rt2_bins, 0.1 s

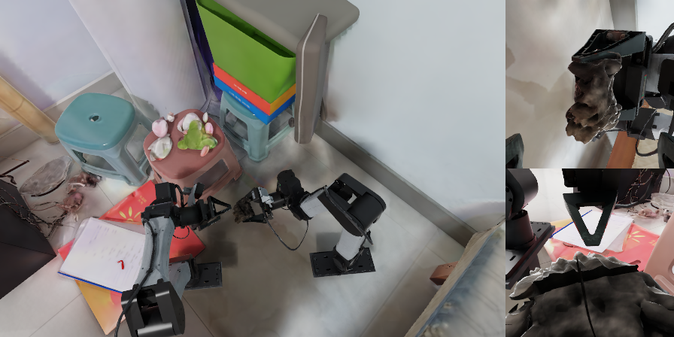R 185 60 211, -16 97 -18, 98 17 3, 67. L 172 133 257, 18 -85 -50, 6 -50 87, 86. Camera -105 41 1089, 45 -3 -89, -9 -100 -2

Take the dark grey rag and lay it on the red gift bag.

0 128 128 128 128 127 128 90 128 128 128 128 128 128 32
